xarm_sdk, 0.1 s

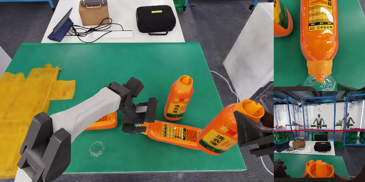R 289 -349 375, 98 18 11, 18 -98 -2, 49. L 404 -83 44, -10 -47 -88, -98 20 1, 74. Camera 108 -92 715, 58 0 -81, 2 -100 1
right.set_servo_cartesian([289.0, -348.9, 374.8, -8.2, -83.4, -161.4])
right.set_gripper_position(558)
left.set_servo_cartesian([403.6, -82.9, 43.5, 179.5, -28.8, -101.0])
left.set_gripper_position(847)

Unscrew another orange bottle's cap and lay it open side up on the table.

right.set_servo_cartesian([289.0, -348.9, 374.7, -8.4, -83.4, -161.2])
right.set_gripper_position(81)
left.set_servo_cartesian([403.8, -89.7, 33.7, 179.4, -29.2, -100.0])
left.set_gripper_position(850)
